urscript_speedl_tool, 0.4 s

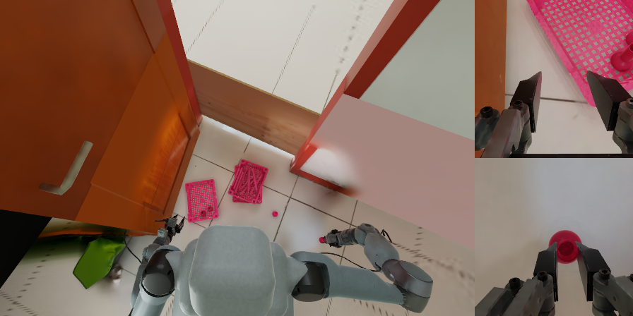R 496 1405 34, -34 94 -5, -13 0 99, 18. L -331 1388 163, 21 71 68, 95 0 -30, 41. Camera 1491, 0 93 36, 100 0 0

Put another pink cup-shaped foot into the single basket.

speedl(in_tool([0.076, 0.041, 0.025, -0.01, 0.02, 0.05]), a=5) # right
rq_move(250) # right
speedl(in_tool([0.000, 0.000, 0.000, 0.00, 0.00, 0.00]), a=5) # left
rq_move(149) # left
